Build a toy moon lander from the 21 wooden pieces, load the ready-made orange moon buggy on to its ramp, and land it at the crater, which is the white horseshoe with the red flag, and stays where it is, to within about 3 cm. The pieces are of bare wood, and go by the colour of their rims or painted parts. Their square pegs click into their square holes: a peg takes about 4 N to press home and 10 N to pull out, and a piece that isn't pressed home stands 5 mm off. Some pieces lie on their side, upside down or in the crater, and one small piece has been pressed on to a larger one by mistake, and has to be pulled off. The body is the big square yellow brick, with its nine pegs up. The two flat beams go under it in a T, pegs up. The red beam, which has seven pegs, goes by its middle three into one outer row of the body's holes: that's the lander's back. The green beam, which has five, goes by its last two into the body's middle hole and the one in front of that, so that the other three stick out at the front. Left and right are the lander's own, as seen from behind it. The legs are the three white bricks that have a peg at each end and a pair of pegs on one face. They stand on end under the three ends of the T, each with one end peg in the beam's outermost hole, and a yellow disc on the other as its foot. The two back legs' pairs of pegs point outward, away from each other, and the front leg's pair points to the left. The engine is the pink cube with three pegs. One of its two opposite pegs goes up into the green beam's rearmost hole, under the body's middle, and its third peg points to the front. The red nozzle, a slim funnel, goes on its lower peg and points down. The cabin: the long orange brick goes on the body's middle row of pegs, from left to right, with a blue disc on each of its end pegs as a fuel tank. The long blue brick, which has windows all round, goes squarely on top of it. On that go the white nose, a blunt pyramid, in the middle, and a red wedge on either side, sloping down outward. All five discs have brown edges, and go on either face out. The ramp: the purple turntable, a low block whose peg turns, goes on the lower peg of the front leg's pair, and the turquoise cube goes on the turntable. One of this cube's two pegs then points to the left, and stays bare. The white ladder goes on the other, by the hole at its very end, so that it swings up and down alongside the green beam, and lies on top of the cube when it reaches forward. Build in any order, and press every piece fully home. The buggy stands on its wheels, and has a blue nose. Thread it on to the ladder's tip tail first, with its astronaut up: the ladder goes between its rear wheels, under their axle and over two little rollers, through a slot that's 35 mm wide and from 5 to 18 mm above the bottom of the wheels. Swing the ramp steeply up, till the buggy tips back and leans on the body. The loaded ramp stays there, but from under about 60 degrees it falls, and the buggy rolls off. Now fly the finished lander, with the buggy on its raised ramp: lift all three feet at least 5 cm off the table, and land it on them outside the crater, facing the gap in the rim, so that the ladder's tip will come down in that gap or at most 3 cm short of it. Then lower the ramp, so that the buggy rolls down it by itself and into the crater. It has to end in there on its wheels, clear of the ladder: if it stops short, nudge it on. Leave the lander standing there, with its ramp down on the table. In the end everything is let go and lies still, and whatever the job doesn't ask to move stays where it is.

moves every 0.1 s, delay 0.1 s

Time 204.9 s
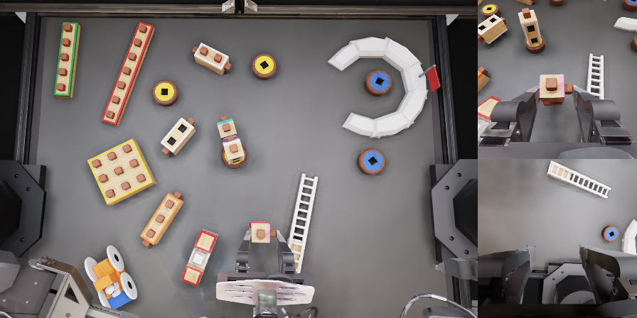C582 R568617224479598505512507401050 L516661238501571571600501498041

L499504500500500501490
L499505501
L499507501501500502490
L499508502
L499507501
L499508501
L499508501
L499508502
L499507501
L499507501
L499507501
L500506501
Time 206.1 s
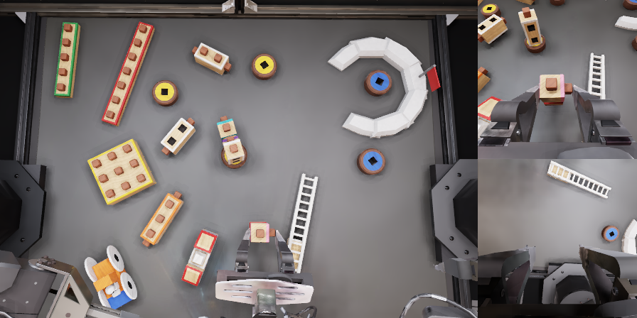C582 R568617224479598505512507401050 L516662238500570571600502498041

L500504501
L500502501
hold
hold
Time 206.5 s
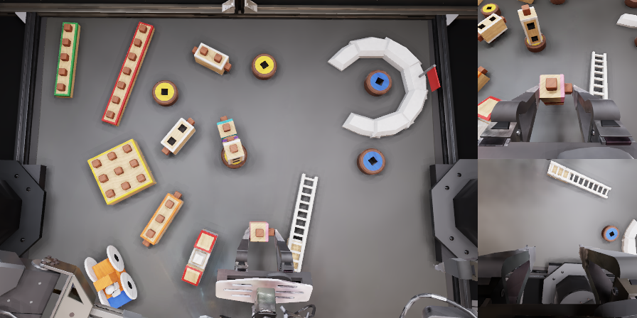C582 R568617224479598505512507401050 L515663238500570571600503498041

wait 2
L500504500
L500508499498500500490
L499509499
L499510499
L498512499
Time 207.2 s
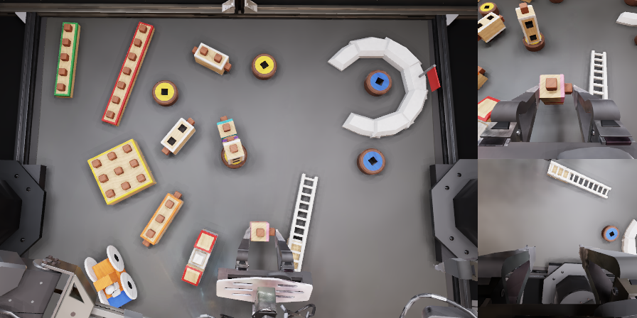C582 R568617224479598505512507401050 L516664238501570571600502497041

L498514498498500501490
L498513498
L498512498
L498511498
L499510498
L498510498
L498509499
L498510498
L498510498
L498510498
L498510498
L499509498
L499509498
L498510498
L498509498
L498510499
L498510498
L499510498
L498510498
L498510498
L498511498
L498510498
L498510499
L498510498
L500504499499500500490
L500499500500500500490
L500499500500500500514
L500500500500500500509
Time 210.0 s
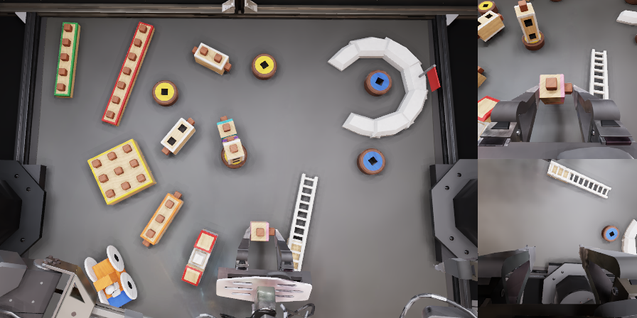C582 R568617224479598505512507401050 L516664238501570571600502497045

L500500499499500499508
hold
hold
hold
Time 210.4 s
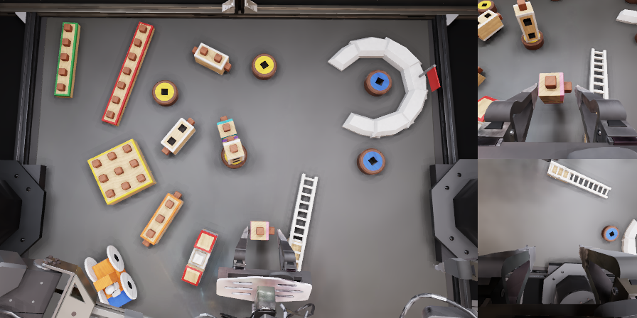C582 R568617224479598505512507401050 L516665238501571571600502496049

L500493495500499500506
L500488490500499500506
L500476489498502502500
L500468490496505504500
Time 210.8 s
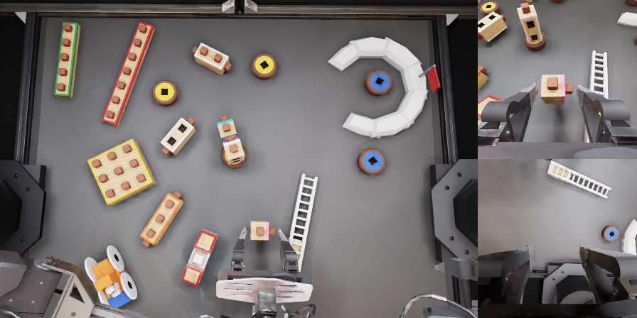C582 R568617224479598505512507401050 L515662238499571571600505497055

L495463511490510508500
L492458533484513510500
L484465554482514510500
L476476564482513509500
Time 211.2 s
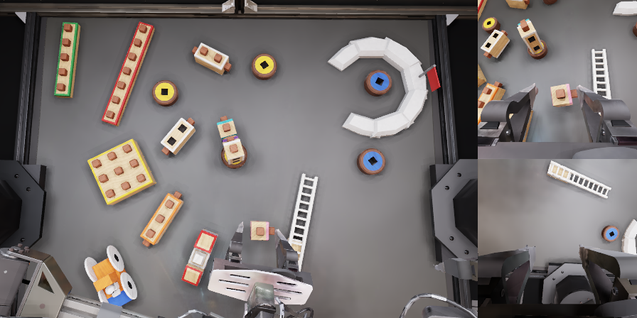C582 R568617224479598505512507401050 L512652245498581559596517480055

L468487558482515506500
L463493552483516504500
L457501543484516501500
L453507540485515499500
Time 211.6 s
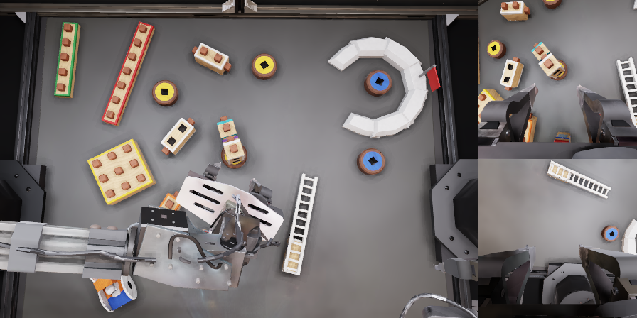C582 R568617224479598505512507401050 L499650265501591541589518458055

L448513534486514497500
L445517529487513495500
L450521521490510494500
L457524515493508494500
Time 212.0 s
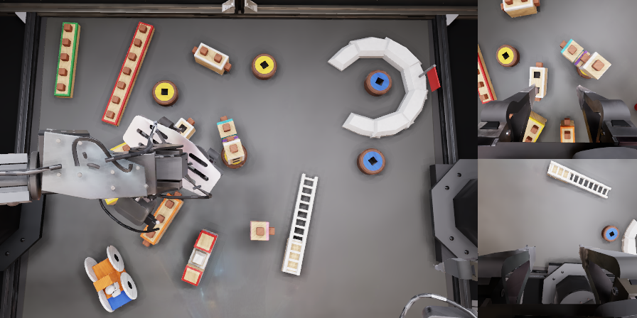C582 R568617224479598505512507401050 L480654277511596526581506442055

L473527508495505496500
L486529506497503498500
L495526504
L499523502
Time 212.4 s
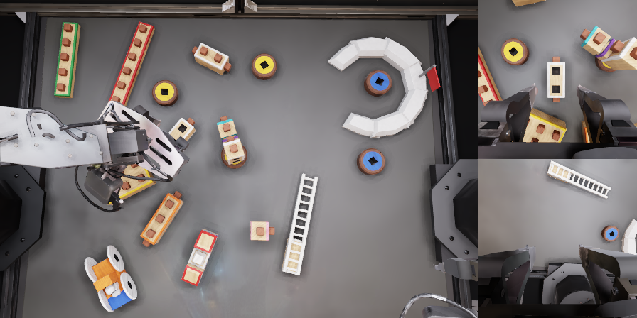C582 R568617224479598505512507401050 L474661280518596522579499438055

L500517500
L498513499
L498509499
L498509499
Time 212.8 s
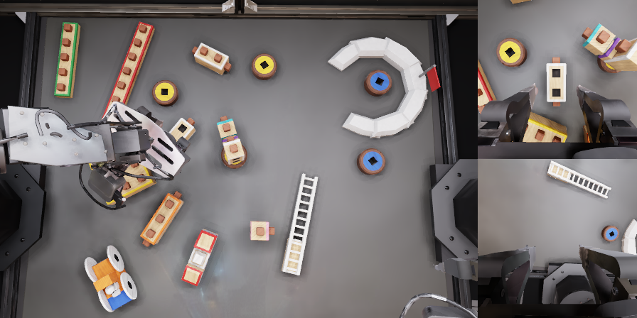C582 R568617224479598505512507401050 L474664280518596522578499438055

L498509498
L499508499
L498506499
L499504499
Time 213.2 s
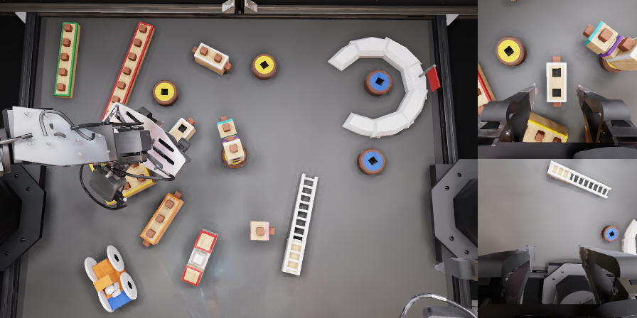C582 R568617224479598505512507401050 L474665280517596521578500438055

hold
hold
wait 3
L501506501
L502511502
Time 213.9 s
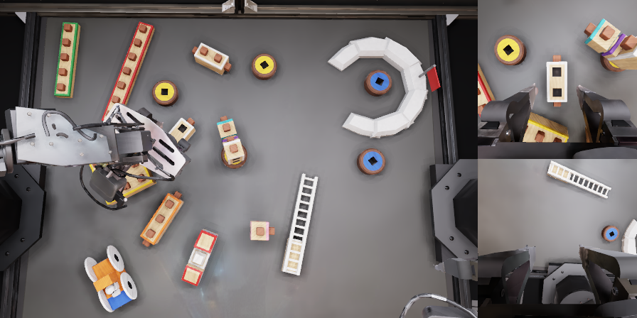C582 R568617224479598505512507401050 L474667280516596521578500438055

L502511503
L501510504
L501508504
L501508503
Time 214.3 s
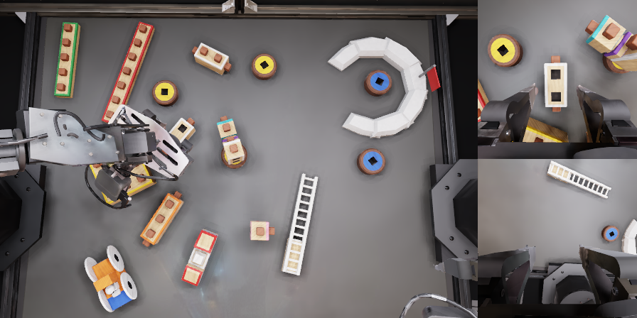C582 R568617224479598505512507401050 L475670281516597521578500438055

L501507502
L501507503
L501507504
L500504503
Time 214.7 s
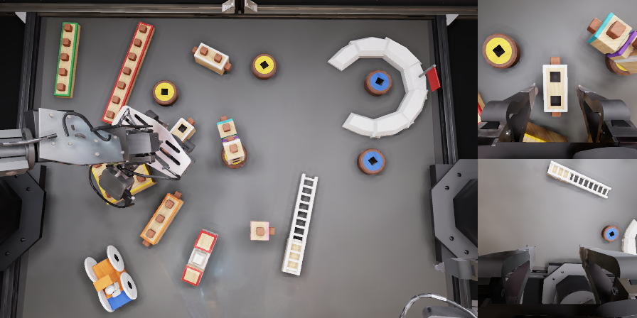C582 R568617224479598505512507401050 L475673281516597521578500438055

L499502502
hold
hold
hold
L500499501500500500460
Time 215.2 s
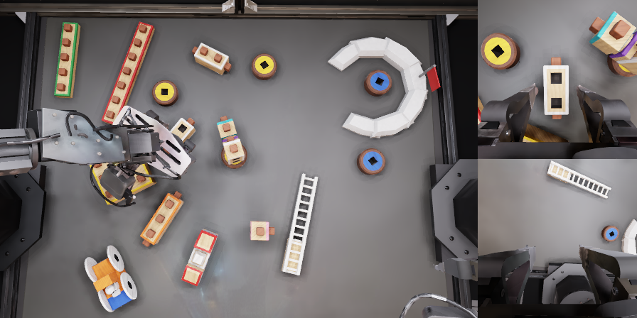C582 R568617224479598505512507401050 L475673281516596521578500438055

L499500501500500500460
L500499501500500500460
L501499500500500499469
L501499500500500499469
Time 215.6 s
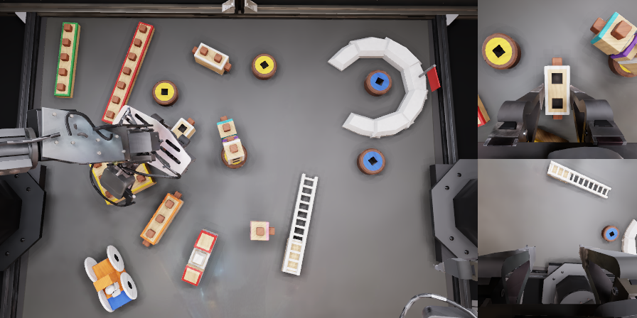C582 R568617224479598505512507401050 L475674281516596521578500438031

L500500500500500500469
L501491500
L501484501
L496472502497495499490
L493464503494490499490
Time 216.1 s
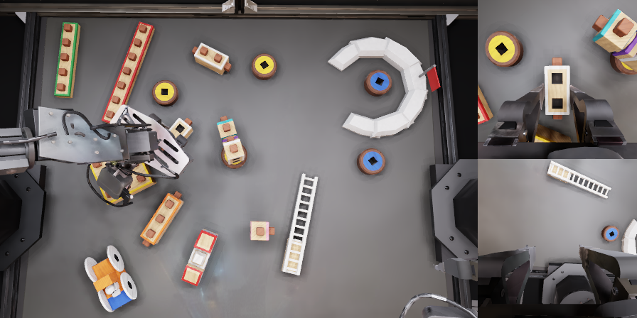C582 R568617224479598505512507401050 L473671281514597519579500439031

L487467501488482499490
L482475498483476499490
L482481495479473498490
L484483493478472498490
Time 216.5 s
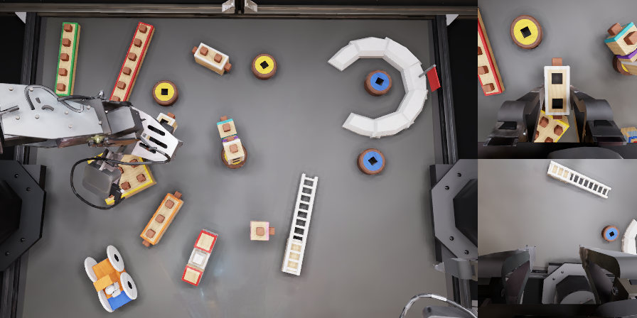C582 R568617224479598505512507401050 L466663280510599504592492462031

L489482490477473497490
L493480488476474496490
L497475487475474495490
L500473487474475494490
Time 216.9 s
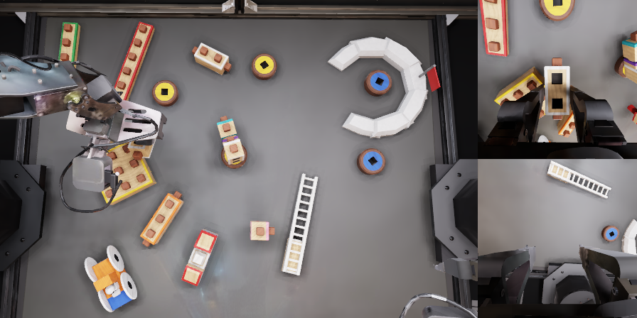C582 R568617224479598505512507401050 L461659276515597480599484498031

L505472486474476492490
L508472487473477490490
L512475490473478489490
L514480493473478488490
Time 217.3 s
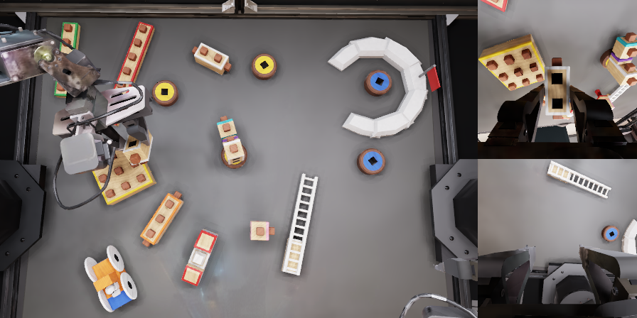C582 R568617224479598505512507401050 L463651272534584458592479532031

L516486500474478487490
L518492505474478486490
L518496513476476485490
L517499519477474486490
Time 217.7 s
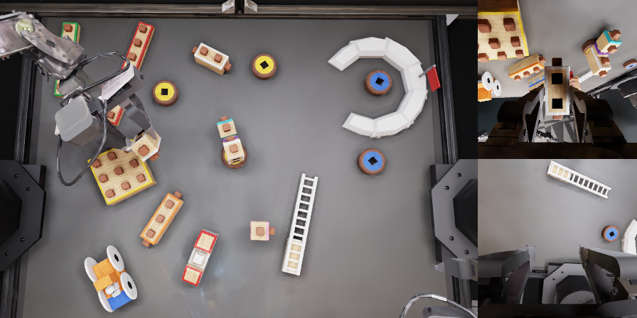C582 R568617224479598505512507401050 L469647275563559449573479566031

L514501529480472486490
L511502534481471487490
L506502540483470488490
L503503543485470489490
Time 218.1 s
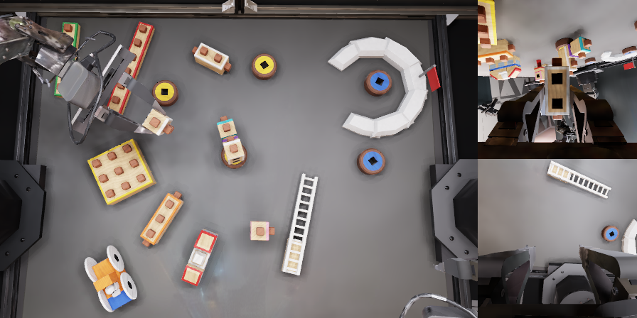C582 R568617224479598505512507401050 L471648286583541463546486588031

L499506542488473491490
L495509539489475492490
L493513533491479494490
L493516529493482495490
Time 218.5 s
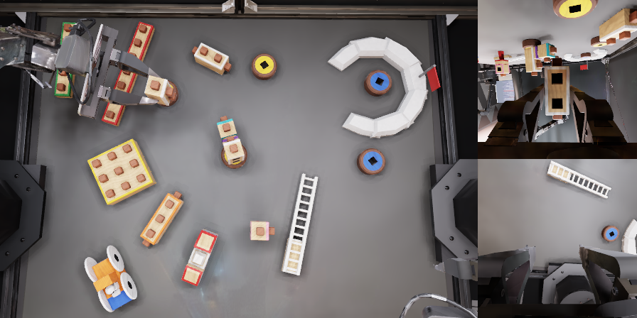C582 R568617224479598505512507401050 L470651300595530487516494599031

L495518520495488496490
L496519513497492497490
L498517505498496498490
L500515501
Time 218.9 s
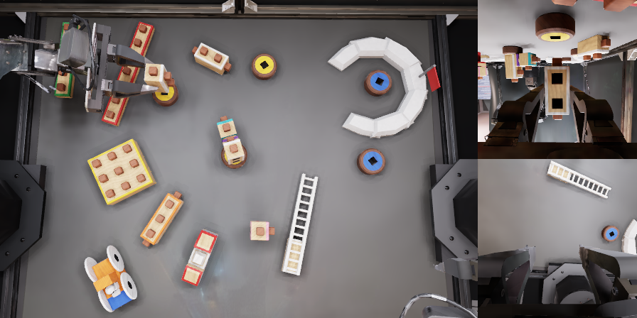C582 R568617224479598505512507401050 L468658306596527497504497600031

L501510499
L501508498
L501504498
L500501499
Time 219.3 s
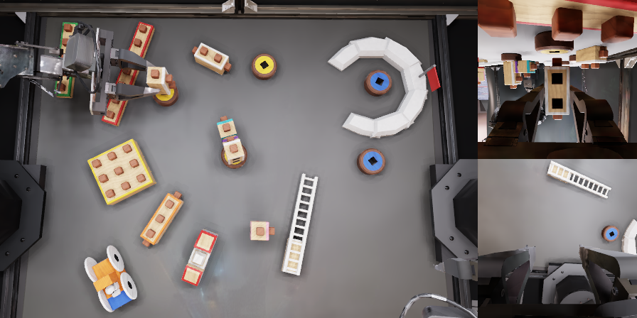C582 R568617224479598505512507401050 L468662306596527498503498600031

hold
L501498498
L501499498
L501499498
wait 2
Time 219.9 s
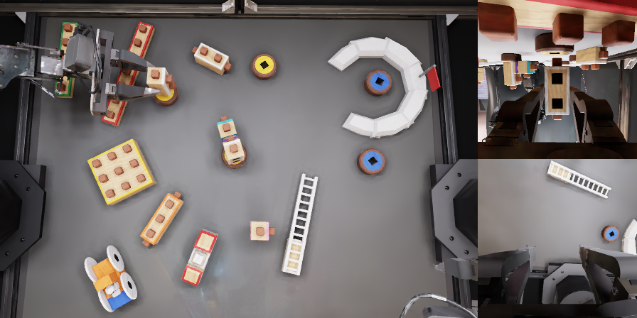C582 R568617224479598505512507401050 L468662306596526497503498600031

hold
hold
L499500500
L498500501502500499490
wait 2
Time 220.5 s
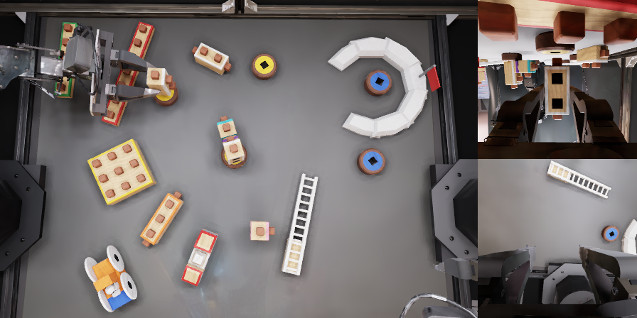C582 R568617224479598505512507401050 L468661306597526497504496600031

L499501501
L498501502
L498504501499500501490
L499506500498500501490
L499506499
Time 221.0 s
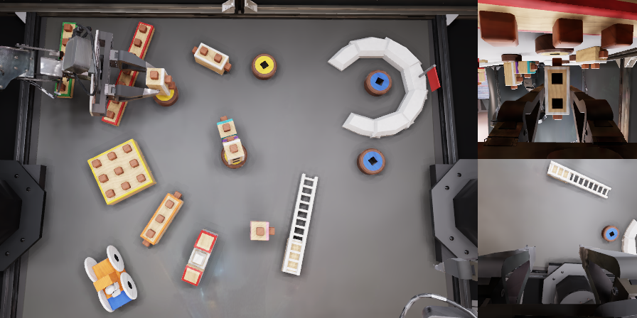C582 R568617224479598505512507401050 L467663306597526497503497600031

L500505499498500501490
L500506498
L501505499
L500504499
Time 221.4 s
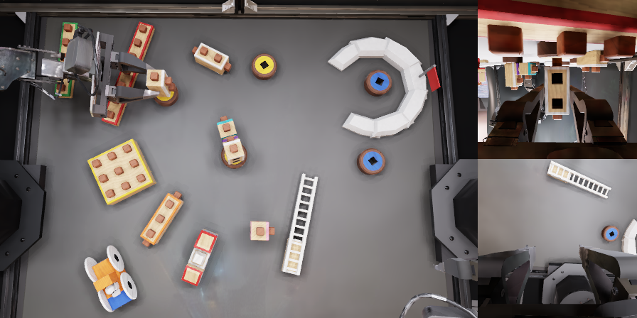C582 R568617224479598505512507401050 L467664306597526497503499600031

L500504499
L500502499
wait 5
L499506500499500502490
L498512500499500503490
L498511500500500503490
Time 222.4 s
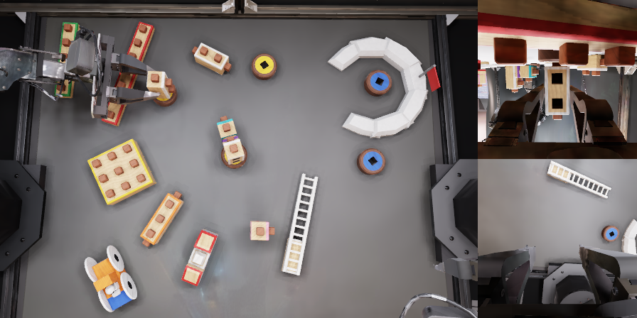C582 R568617224479598505512507401050 L467665305596527497503500600031

L497513499500500504490
L497514500500499504490
L497516500500499505490
L496518500500499506490
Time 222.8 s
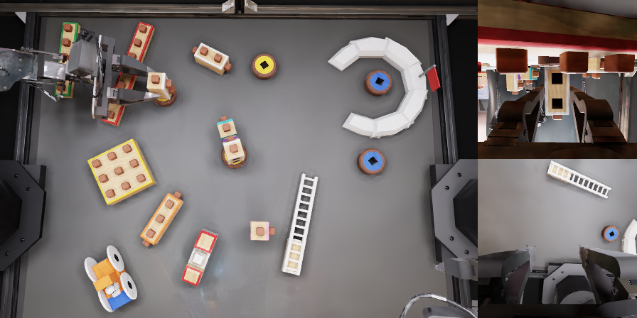C582 R568617224479598505512507401050 L467666305596528497504499600031

L496518500499499506490
L495518500499499506490
L497514500499499504490
L499509500500499502490
L499510500
L498511499
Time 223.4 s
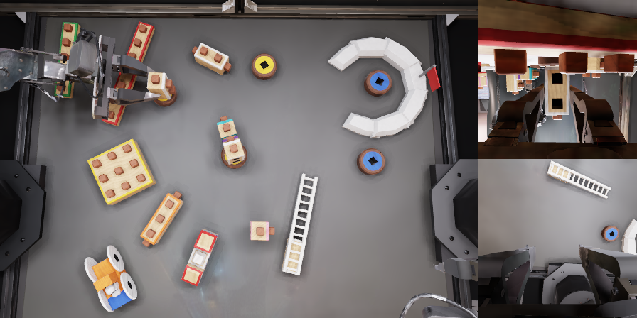C582 R568617224479598505512507401050 L467666305596527497503499600031

L497510500500500503490
L498510500499500503490
L498510499499500503490
L498510500500500503490
L498509500500499503490
L498509500500499503490
L498510500500500503490
L498510499499500503490
L498510499499500503490
L498511499499500503490
L498511500499499503490
L498510499499500503490
L499505500500500502490
L499501501500500500490
L499502500500500500514
L500502501500500500509
L500502500500500501507
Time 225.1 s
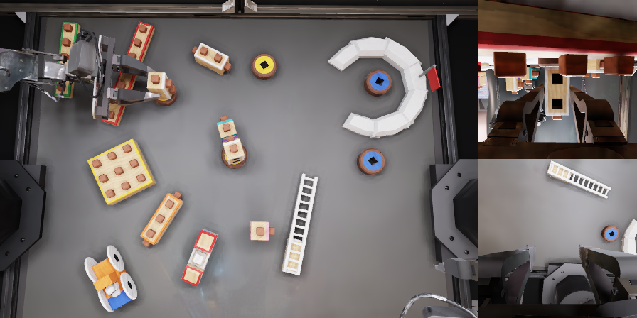C582 R568617224479598505512507401050 L467667305596527497503500600040

hold
hold
hold
R492502501499501501506 L494495501500500499511
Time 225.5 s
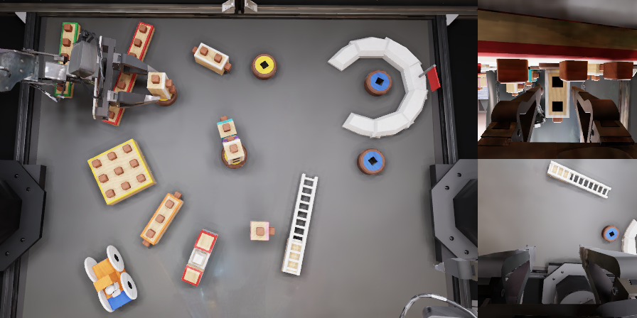C582 R568617224479598505512507401050 L466667305596528497503500600040

R484504502499502503506 L488492502500500499511
R470508504499504505500 L478486504501499499506
R460510507498506507500 L470482503
R447514514498508510500 L471484501
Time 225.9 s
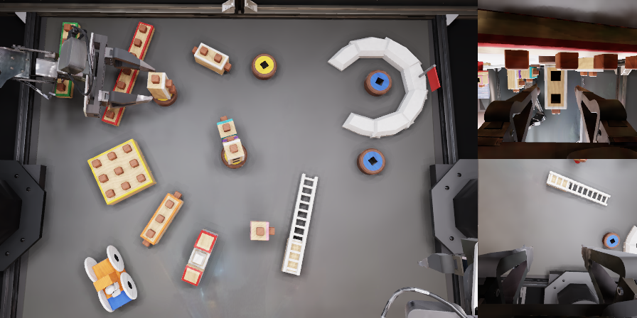C582 R557620225474596503506505400055 L459663306596527497503499600050

R437514520498509512500 L476487499
R434516527498510513500 L487492498
R434514531498509514500 L494496498
R437513538499509515500 L499497498
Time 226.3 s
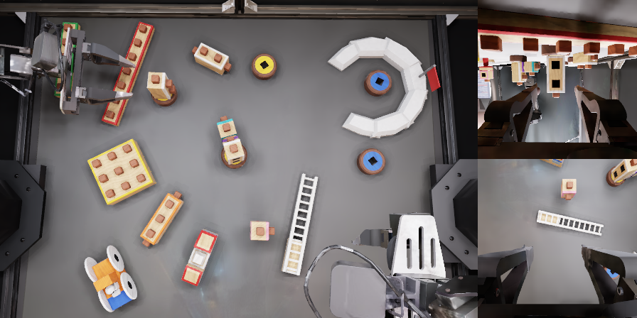C582 R538626232462593504496503400055 L455661306596527497503499600050

R439513542500509515500 L499497499
R443514547501509515500 L499498499
R447515550502509514500 L500498499
R452516554502508514500
